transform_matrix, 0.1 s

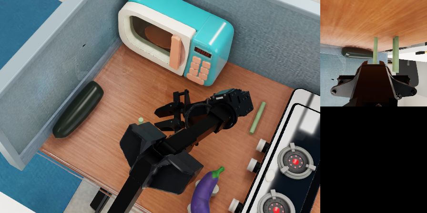R 340 45 75, -46 77 -45, -85 -53 -5, 22. Camera -11 -160 857, 42 25 -87, 51 -86 0
matrix: 0.273 -0.847 -0.455 0.340 -0.361 -0.529 0.768 0.045 -0.892 -0.046 -0.450 0.075; gripper: 0.022

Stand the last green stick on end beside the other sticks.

matrix: 0.394 -0.787 -0.475 0.350 -0.394 -0.612 0.686 0.036 -0.830 -0.082 -0.551 0.074
